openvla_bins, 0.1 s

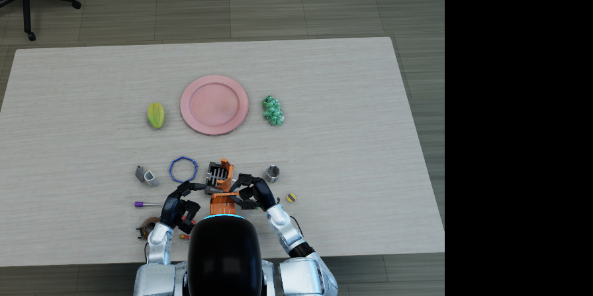R 21 129 934, -92 -1 -40, -9 -97 22, 6, tips -50 77 116, -46 88 124, -62 41 42. L -52 154 904, 95 -11 -29, -4 -97 25, 89, tips 13 33 133, 15 135 130, 45 43 58. Camera 1082, -1 -38 -92

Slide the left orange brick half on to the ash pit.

127 128 127 126 127 128 0 128 128 128 128 128 128 128 128 128 128 128 128 128 128 128 254 128 128 128 128 128 128 128 128 128
